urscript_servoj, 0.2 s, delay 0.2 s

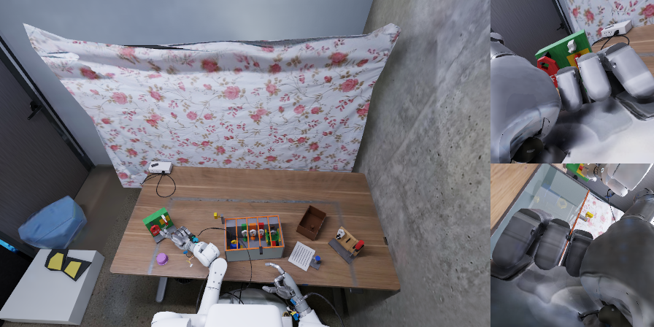R joints -101 -28 -8 -102 9 51 8, 263 -81 152, 13 99 -1, -98 13 13, 91, tips -66 -111 234, -62 -218 233, -22 -137 133, -3 -139 130, 16 -145 125. L joints 63 -8 12 -104 -60 -59 52, 472 413 185, 58 65 49, 53 15 -83, 90, tips -88 113 220, -90 220 218, -35 144 124, -15 144 123, 4 153 118. Camera -81 -19 1332, 65 3 -76, 3 -100 -2
servoj([-1.7571, -0.4906, -0.1393, -1.7798, 0.1525, 0.8967, 0.1482]) # right
rq_move(9) # right
set_thumb([-0.066, -0.111, 0.234]) # right
set_index([-0.062, -0.218, 0.233]) # right
set_middle([-0.022, -0.137, 0.133]) # right
set_ring([-0.003, -0.139, 0.130]) # right
set_little([0.016, -0.145, 0.125]) # right
servoj([1.1012, -0.1361, 0.2112, -1.8200, -1.0389, -1.0253, 0.9022]) # left
rq_move(8) # left
set_thumb([-0.088, 0.113, 0.220]) # left
set_index([-0.090, 0.220, 0.218]) # left
set_middle([-0.035, 0.144, 0.124]) # left
set_ring([-0.015, 0.144, 0.123]) # left
set_little([0.004, 0.153, 0.118]) # left

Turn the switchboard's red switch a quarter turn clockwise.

servoj([-1.7571, -0.4906, -0.1393, -1.7798, 0.1525, 0.8967, 0.1500]) # right
rq_move(4) # right
set_thumb([-0.066, -0.112, 0.234]) # right
servoj([1.1423, -0.1449, 0.2484, -1.8577, -0.9998, -1.0472, 0.9276]) # left
rq_move(1) # left
set_thumb([-0.088, 0.114, 0.220]) # left
set_index([-0.090, 0.219, 0.218]) # left
